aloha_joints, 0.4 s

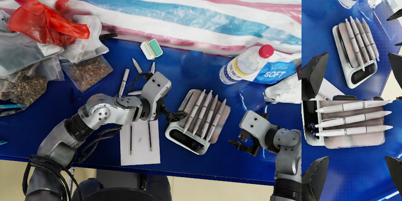R joints -11 -70 -5 17 13 8 78, 233 -318 85, 25 41 -88, 86 -51 0, 76. L joints -64 16 -36 11 -88 56 18, 286 -126 115, 21 -81 -55, -64 -53 56, 82. Camera 166 23 856, 17 -11 -98, 4 -99 12
[-1.114, 0.274, -0.635, 0.196, -1.535, 0.970, 0.319, 1.00, -0.200, -1.220, -0.081, 0.292, 0.233, 0.146, 1.368, 0.93]

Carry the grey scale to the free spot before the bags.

[-1.121, 0.098, -0.655, 0.510, -1.502, 0.839, 0.193, 1.00, -0.309, -1.199, 0.031, 0.390, 0.159, 0.060, 1.388, 0.92]
